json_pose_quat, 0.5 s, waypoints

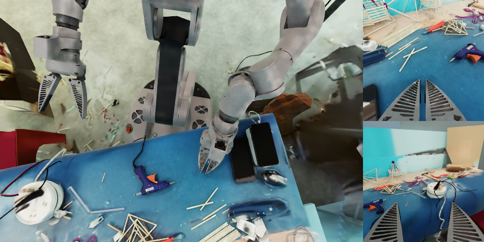R 211 -261 180, 92 -1 -38, -2 -100 -2, 119. L 307 206 25, 65 -10 -75, -16 -99 0, 11. Base. Camera 299 120 765, -20 -3 -98, -17 99 0
{"right": {"position": [0.211, -0.261, 0.180], "rotation": [0.002, -0.831, 0.012, -0.557], "gripper": 0.119}, "left": {"position": [0.307, 0.206, 0.025], "rotation": [0.029, 0.934, -0.074, 0.350], "gripper": 0.011}, "base": [0.000, 0.000, 0.000]}

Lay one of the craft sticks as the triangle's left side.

{"left": {"position": [0.349, 0.218, 0.045], "rotation": [0.065, 0.923, -0.160, 0.344], "gripper": 0.012}}
